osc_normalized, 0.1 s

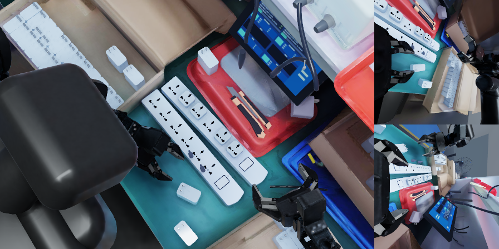R 389 -153 168, 17 91 -38, 98 -19 0, 107. L 213 -4 119, 31 -65 -69, -90 -43 0, 49. Camera 128 -190 1200, 15 22 -96, 82 -57 0

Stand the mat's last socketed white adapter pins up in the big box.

[0.000, 0.000, 0.000, 0.000, 0.000, 0.000, -1.00, -0.021, -0.069, -0.024, -0.007, 0.007, 0.004, 0.06]
